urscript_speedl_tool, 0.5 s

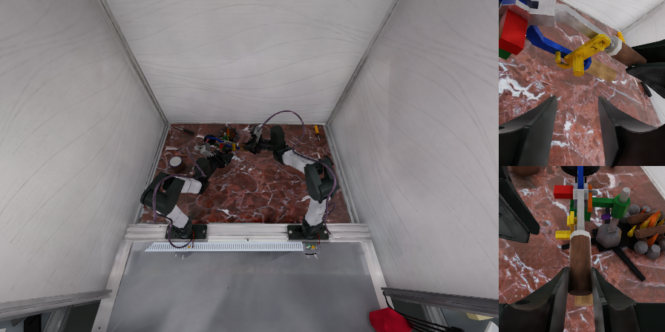R -7 779 592, -92 21 32, 30 -10 95, 21. L -102 816 553, 47 7 88, 64 -71 -29, 37. Camera 964, 1 86 51, 100 -1 0

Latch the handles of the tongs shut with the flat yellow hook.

speedl(in_tool([0.000, -0.001, -0.002, 0.00, 0.00, 0.00]), a=5) # right
rq_move(255) # right
speedl(in_tool([-0.003, -0.003, 0.013, 0.02, -0.02, 0.00]), a=5) # left
rq_move(150) # left
